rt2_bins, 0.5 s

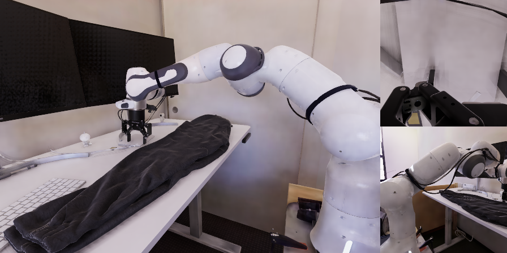R 791 -90 8, 10 3 -99, -96 -25 -10, 80. Camera 148 534 297, 47 -85 -25, -88 -47 -4

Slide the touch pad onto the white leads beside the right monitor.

0 128 144 138 129 125 73 24
